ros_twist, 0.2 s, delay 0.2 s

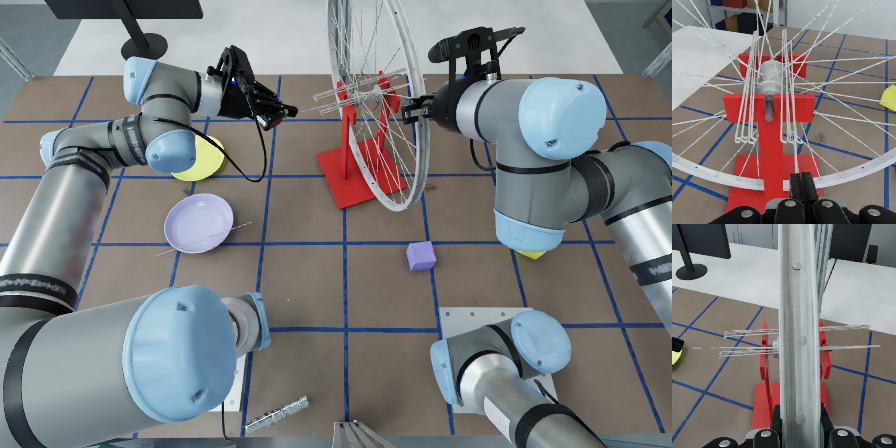R 358 -116 491, 72 26 -64, 35 -94 0, 24. L 463 127 365, 30 -78 -55, -94 -35 -1, 4. Camera -114 24 942, 46 0 -89, 0 -100 0

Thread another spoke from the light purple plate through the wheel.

right_twist: {linear: {x: 0.000, y: 0.000, z: 0.000}, angular: {x: 0.00, y: 0.00, z: 0.00}}
right_gripper: {position: 0.000}
left_twist: {linear: {x: 0.019, y: -0.052, z: 0.000}, angular: {x: 0.00, y: 0.00, z: 0.00}}
left_gripper: {position: 0.000}
